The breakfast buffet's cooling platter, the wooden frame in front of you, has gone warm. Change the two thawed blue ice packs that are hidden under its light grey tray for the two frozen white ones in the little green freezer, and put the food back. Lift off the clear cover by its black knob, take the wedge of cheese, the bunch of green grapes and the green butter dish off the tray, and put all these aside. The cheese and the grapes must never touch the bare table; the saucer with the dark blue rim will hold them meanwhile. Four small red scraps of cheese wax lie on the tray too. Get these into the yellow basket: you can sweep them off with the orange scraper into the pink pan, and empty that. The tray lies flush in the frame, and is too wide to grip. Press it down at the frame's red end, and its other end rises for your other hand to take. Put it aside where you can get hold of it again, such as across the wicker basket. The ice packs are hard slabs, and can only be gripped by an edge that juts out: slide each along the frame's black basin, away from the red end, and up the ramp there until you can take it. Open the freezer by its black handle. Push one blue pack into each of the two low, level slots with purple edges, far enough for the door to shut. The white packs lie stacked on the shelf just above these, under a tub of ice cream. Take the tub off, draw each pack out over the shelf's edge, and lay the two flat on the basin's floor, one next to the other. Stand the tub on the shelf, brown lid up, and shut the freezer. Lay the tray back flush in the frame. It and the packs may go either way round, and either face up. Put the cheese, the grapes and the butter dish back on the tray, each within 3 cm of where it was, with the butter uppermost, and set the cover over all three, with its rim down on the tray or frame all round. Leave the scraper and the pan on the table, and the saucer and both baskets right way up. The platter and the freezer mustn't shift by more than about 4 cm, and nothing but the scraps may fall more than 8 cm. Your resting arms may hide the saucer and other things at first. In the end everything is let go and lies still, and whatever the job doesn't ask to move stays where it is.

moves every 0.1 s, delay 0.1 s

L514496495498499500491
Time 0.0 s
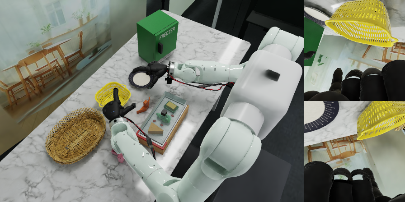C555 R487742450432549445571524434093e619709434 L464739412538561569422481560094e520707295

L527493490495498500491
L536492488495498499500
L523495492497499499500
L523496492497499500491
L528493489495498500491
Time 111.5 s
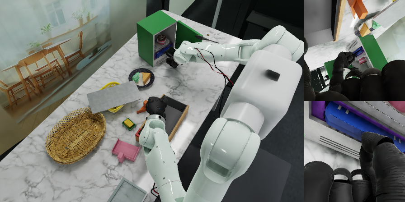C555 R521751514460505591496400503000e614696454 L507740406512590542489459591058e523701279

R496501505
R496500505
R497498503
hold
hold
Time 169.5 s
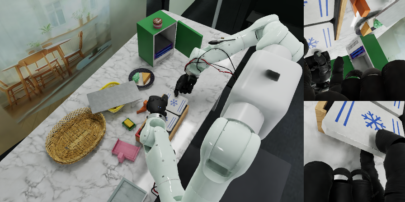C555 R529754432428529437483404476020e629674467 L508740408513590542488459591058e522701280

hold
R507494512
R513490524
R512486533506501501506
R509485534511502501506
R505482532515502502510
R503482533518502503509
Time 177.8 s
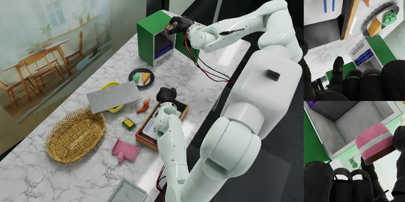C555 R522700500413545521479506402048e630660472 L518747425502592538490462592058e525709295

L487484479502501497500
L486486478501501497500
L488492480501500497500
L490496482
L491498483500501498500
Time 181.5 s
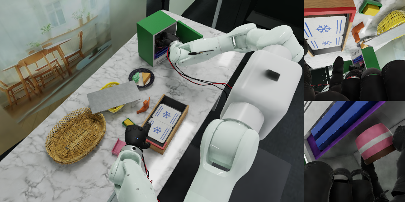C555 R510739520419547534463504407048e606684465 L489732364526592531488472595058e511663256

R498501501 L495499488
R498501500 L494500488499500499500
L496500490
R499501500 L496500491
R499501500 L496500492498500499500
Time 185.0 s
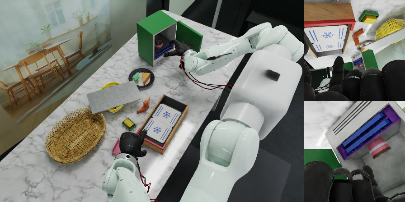C555 R525740497415547524470496405084e624682464 L486731355528592528488474596058e508653256

R521506479488500503495e524494496
R520505479489500503488e523494495
R524508476486501504487
R521507479488500503500
R522507480488500503487
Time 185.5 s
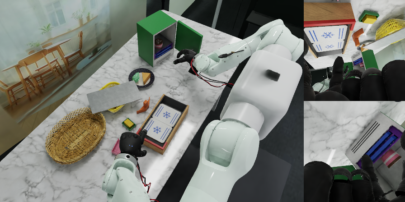C555 R535744485412545514471472409060e635677463 L486731355528592528488474596058e508653256

R525508478486500504487
R521506482489500502500
R523506486488500503487
R528507486484500505487
R536508492483501504486
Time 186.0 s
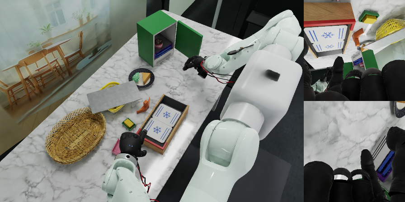C555 R546747476408540504474448419036e642665464 L486731355528592528488474596058e508653256

R538507497482501504490
R525505500490500501500
R525504508492500500495
R529505511488500503495
R532505517491500502500
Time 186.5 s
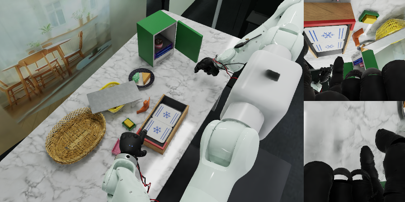C555 R559750475406533495478427435018e646648466 L486731355528592528488474596058e508653256

R531505519491500501496
R530504523489501502495
R532503528490501502500
R522502519495500500500
R520502521493501500500
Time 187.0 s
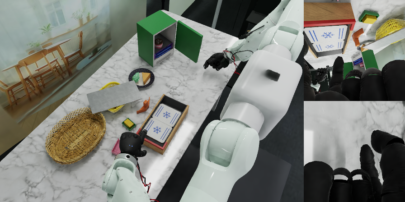C555 R573751484404526489482415450011e645637466 L486731355528592528488474596058e508653256

R520502524488501503500
R523501531490501502500
R512500533488501503492
R502499536485501504492
R497497530492501504500
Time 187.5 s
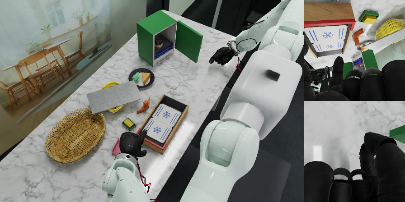C555 R581752495403519484486405472000e645639466 L486731355528592528488474596058e508653256

R487496527494502503500
R477496523490501503500
R472493527491501505500
R481494520495501504500
R484495516496501503500
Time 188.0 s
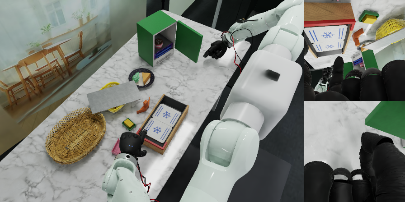C555 R573751507402511483491401488000e645652466 L486731355528592528488474596058e508653256

R484496513496501502500
R482495513496501502500
R486495511497501502500
R488496510498501502500
R491497507498500501500
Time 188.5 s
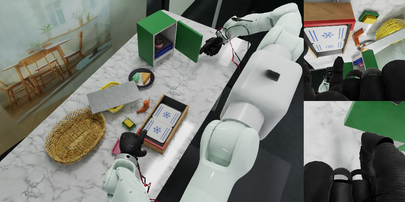C555 R567750512402508483493400495000e641661466 L486731355528592528488474596058e508653256

R492497506498501502500
R493497506
R493498505498500501500
R492497505e494512499
R494498505
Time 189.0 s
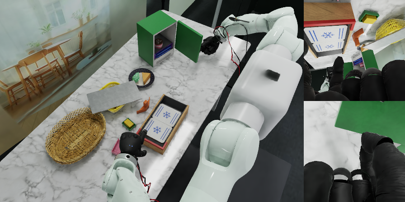C555 R563749514402506482494400498000e639665467 L486731355528592528488474596058e508653256

R498498503
hold
hold
hold
R491499494499501500500
R481499487
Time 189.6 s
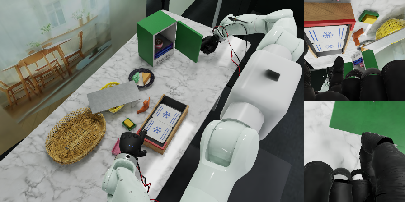C555 R562749515402505483495400499000e638667466 L486731355528592528488474596058e508653256

R475499480499504500500
R475499478499509500500
R473499475500513500500
R471500474500516500500
R470500476499517500500
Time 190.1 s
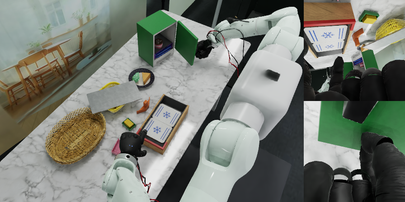C555 R549749507400505502495400500000e642664465 L486731355528592528488474596058e508653256

R469500480499517500500
R467499486499517500500
R466498489499518501500
R465496495499518502500
R464496498499518502500
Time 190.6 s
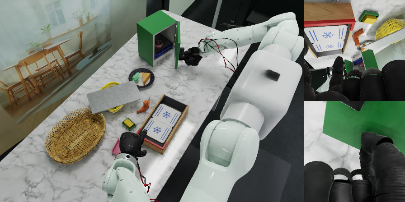C555 R535750502407506536494400502000e640670463 L486731355528592528488474596058e508653256

R466496503500517501500
R470496505500514502500
R476496506500511502500
R487498503500506501500
R490499503500505500500e490513494
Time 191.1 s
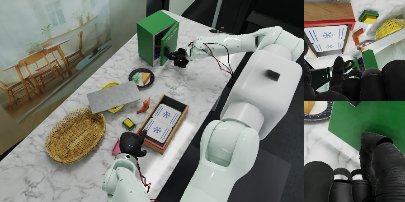C555 R521749504419505558496400504000e631684460 L486731355528592528488474596058e508653256

R491500506500506500500e488513494
R489498505499506501500
R491498506500505500500
R492498505500504501500
R493499504500504501500
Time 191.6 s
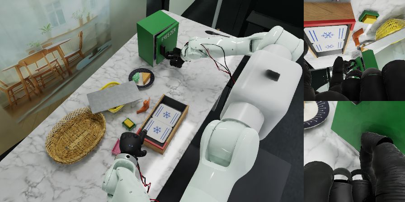C555 R517749506424505565496400504000e626689458 L486731355528592528488474596058e508653256

R494499504500504500500
R493499505500504500500
R495499503
R498499501
hold
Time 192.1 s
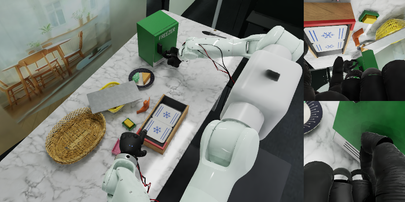C555 R515749508428506569497400505000e623690458 L486731355528592528488474596058e508653256

hold
R506496487500499500514
R513492475501498500506
R516492469500497499500
R507492467500493499500
R497490465500490499505
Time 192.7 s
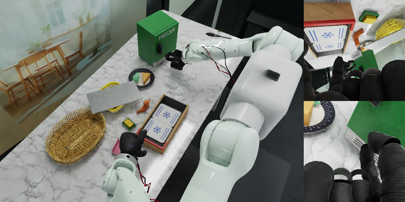C555 R519746499426505567496400504005e629688458 L486731355528592528488474596058e508653256

R493491465500489499506
R491492465500489499507
R490493465500489499506
R489492465500489499500
R486494467501489499506e495507496
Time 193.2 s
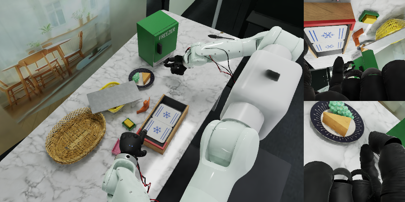C555 R515742481415507552494400503007e631687458 L486731355528592528488474596058e508653256

R482496468501489499506e491510495
R481497467499490499500
R478499470500489499507
R475502471500489499506
R475504473500490499500
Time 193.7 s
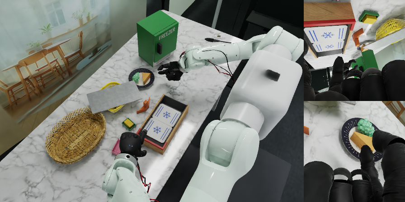C555 R506741466406508534491400500015e625691457 L486731355528592528488474596058e508653256

R475505475500490499507
R474506476500490499507
R475506479500491500500
R483503486500494500500
R487506491500495499506
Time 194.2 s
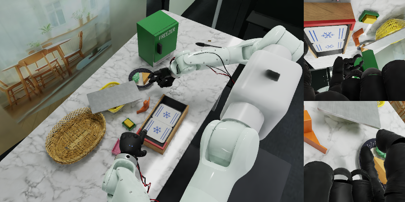C555 R494744454402510518490401499021e615695455 L486731355528592528488474596058e508653256

R487509493501495499506
R487509493501495500500
R490507494500496500500
R492506496500497499500
R493505497500497499500
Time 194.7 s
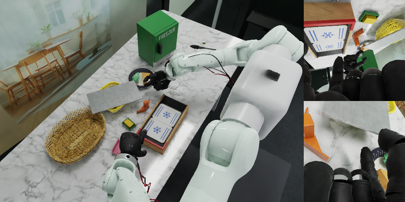C555 R488747451401510510489401497025e610697454 L486731355528592528488474596058e508653256

R493504497
R494504497500498500500e495504495
R494504496500497500500
R495503498
R497501499
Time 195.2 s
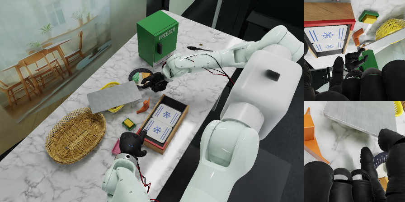C555 R485750449401511506489401497025e607698452 L486731355528592528488474596058e508653256

R499500499
hold
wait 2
R492504496499499505500
R484507493498498509500
R485509492498499505500
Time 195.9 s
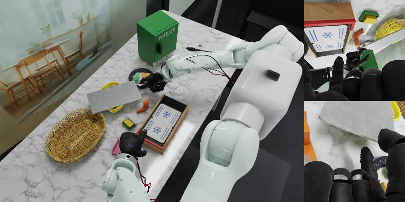C555 R482750448400505505495400497025e605698451 L486731355528592528488474596058e508653256

R488506494
R487501495
R487500496
R488499496
R488499495
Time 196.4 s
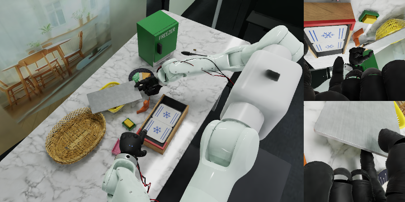C555 R476752446400503505497400499025e600700449 L486731355528592528488474596058e508653256

R492500497500500501474
R497500498500500501474
hold
hold
hold
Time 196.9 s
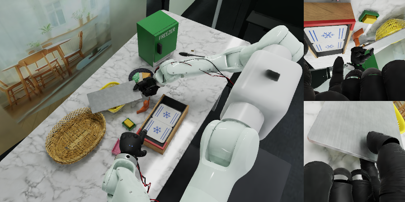C555 R474752445400502505498400499003e598700448 L486731355528592528488474596058e508653256

hold
R500492499499500501500
R500483499499500502500
R500478502499500504500
R500477503499500504500
R500478502499500504500
R499478502499500504500
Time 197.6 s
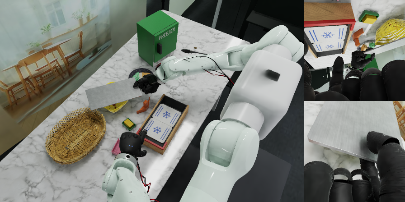C555 R474744444400498504502400500003e600700449 L486731355528592528488474596058e508653256

R500487502
R500494502
R500499502
R500499502
R500499502
R500499502
R500499502
R500499502
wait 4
R515499500500495499500
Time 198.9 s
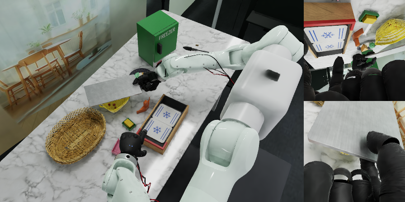C555 R474740444400495504505400501003e602699451 L486731355528592528488474596058e508653256

R530498501500491499500
R527499503501493499500
R527499501501492499500
R532498499501489499500
R526500503501492499500
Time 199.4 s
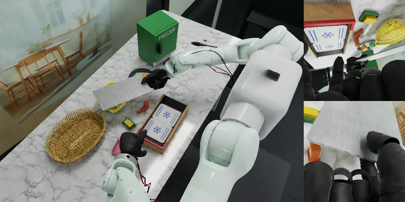C555 R486739445401496490504400501003e612694456 L486731355528592528488474596058e508653256

R526499500501492499500
R532498498501490499500
R527500501501492499500
R527502500501491499500
R532501497501488499500
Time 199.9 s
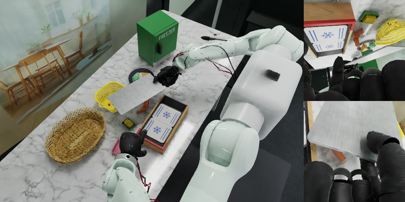C555 R500738445403497474503400501003e623686461 L486731355528592528488474596058e508653256

R527503500501491498500
R527505496501492498500
R532506492501491499500
R527506494501493498500
R526508492500492498500
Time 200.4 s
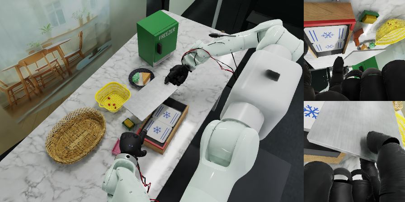C555 R514739443409499459501400499003e632677464 L486731355528592528488474596058e508653256

R529509489500490499500
R526510491501493498500
R520510490501493498500
R517510488500492499500
R516510490500493499500
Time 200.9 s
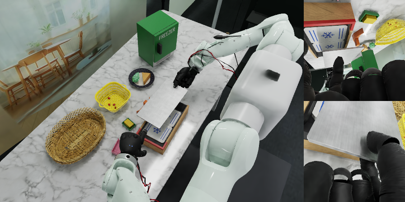C555 R525742438416501446500400498003e636672465 L486731355528592528488474596058e508653256

R513509493500495499500
R506508494501498498500e502505497
R502508494
R499505492
R499505493501500500500
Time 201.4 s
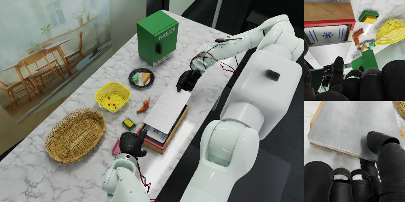C555 R529746435419503441498400497003e637673464 L486731355528592528488474596058e508653256

R499506493
R500506491501499499500
R500505493
R500502495
R500501497
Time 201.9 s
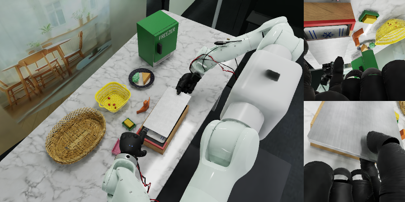C555 R529748433419505441498400495003e636674464 L486731355528592528488474596058e508653256

R500501498
R500501498
R500501498
R500501498
R500501499
R500501499
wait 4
R500501500499500498500
R500503500499500497500
R499503501499500497500
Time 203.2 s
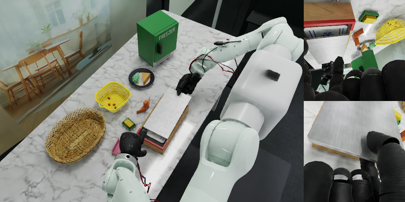C555 R529749432420506441496400496003e636675464 L486731355528592528488474596058e508653256

R499503500498500497500
R499503500
R499503500
R500504500
R499504500
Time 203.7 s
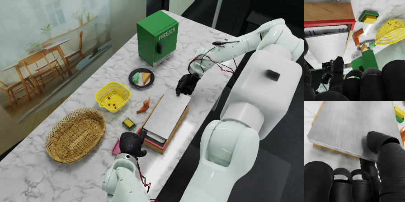C555 R529750432420507441493400497003e635677463 L486731355528592528488474596058e508653256

R500503501501501499500
R500501501501502499500
R501502500500501501500
R501503501500500503500
R502505501500500503500
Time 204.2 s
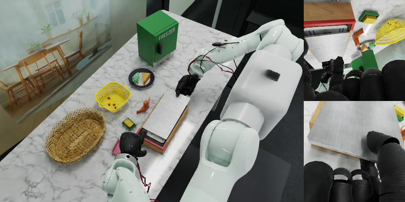C555 R528751432419507442494400497003e635677463 L486731355528592528488474596058e508653256

R502505500
R502505500500500502500
R500505500499499503500
R501504500
R501502500
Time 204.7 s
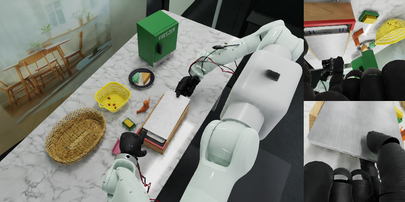C555 R528753432419503441499400497003e635678462 L486731355528592528488474596058e508653256

hold
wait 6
R501501500500500500524
R501501500500500500524
R501501501500500500514
hold
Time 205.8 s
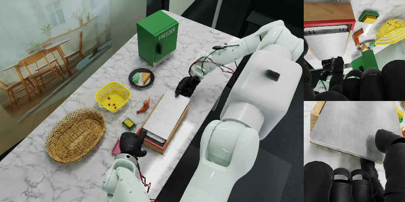C555 R529754432419503441499400497020e635678462 L486731355528592528488474596058e508653256

hold
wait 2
R506498511504500498500
R512498522507500496500
R511497523509500495500
R508497519510499494500
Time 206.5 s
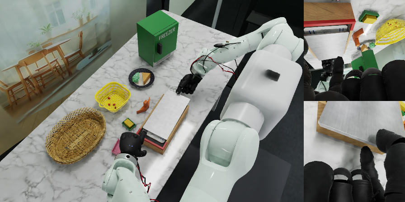C555 R532754437420510441494401491021e636675464 L486731355528592528488474596058e508653256

R503496510512496492488
R500496505513495491488
R496494501513494492484
R496495500513495492491
R492496492507497496500
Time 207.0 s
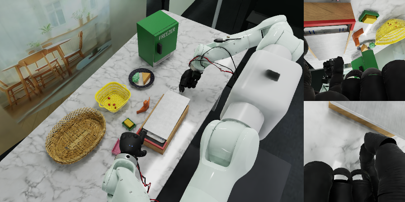C555 R535755443428537442479408467000e634674465 L486731355528592528488474596058e508653256

R487496483
R487498481e488505502
R488498481e488503503
R493499488
R493499489
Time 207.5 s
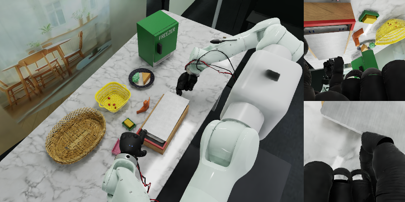C555 R531754436430541442477410463000e629677465 L486731355528592528488474596058e508653256

R493499489
R493499488
R496499492e493495505
R497499493e492493506
R497499495
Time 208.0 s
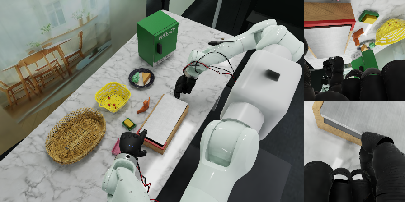C555 R528754432429540442478409464000e626679465 L486731355528592528488474596058e508653256

R496498495
R496498493
R496499493
R496499493e493496504
R498499496e495495504
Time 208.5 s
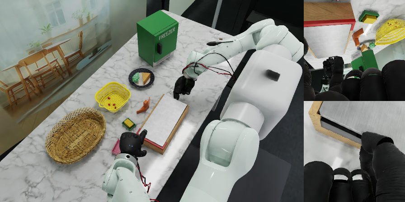C555 R527754430429541442478409464000e625678466 L486731355528592528488474596058e508653256

hold
hold
hold
R501493505506498506514 L494502508499497498500
R501487510512496512506 L488503516498494497500
R504487509513495513500 L484500522500492497500
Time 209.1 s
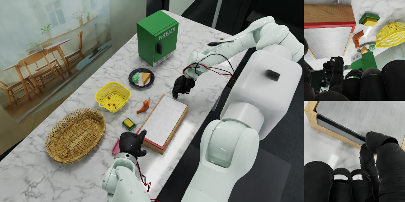C555 R526752432428540443485411457004e625676467 L485733357530592527485477596058e509657256

R504488508512494513500 L484500522500492497500
R502490509512493511506 L485501521499492497506
R501491510512493510506 L485501521499492497506
R498492509512491509505 L486502521499492497505
R497495510513489507505 L486503521499492497500
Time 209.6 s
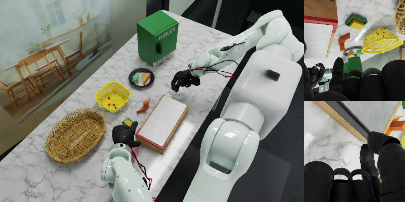C555 R526746438426537444510424436005e632669468 L477734367531591528470481593062e512672260

R494495511513488507506 L487504521499492497500
R493495513513488507505 L488506520499492497500
R492496514514489507506 L490508520499493497506
R492496514514489507505 L490509520499493497506
R492497513513489507507 L491510519499492497505
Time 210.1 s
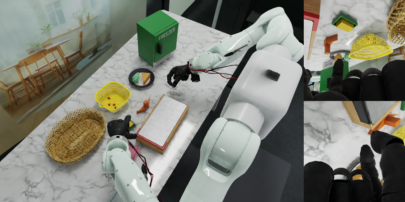C555 R522743444434543438535445424012e632667469 L471738376532590529456487589067e512682267

R492497515513489507505 L492511519499492497500
R492497515513489507506 L494513518499492496500
R491498515514489507505 L494514518498492496500
R491499514514489507507 L495516518498493496505
R491499512513489507505 L495516519499493497505
